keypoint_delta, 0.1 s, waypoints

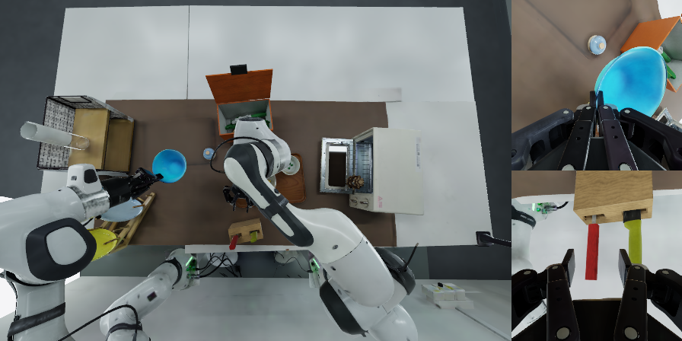R -58 629 -88, -13 61 -78, 99 4 -13, 47. L -341 560 28, 34 88 33, 60 -48 64, 4. Camera 874, 0 100 9, 100 0 0

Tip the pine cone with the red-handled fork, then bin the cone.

R417558447562463456570463500 L490495508492508492497502497
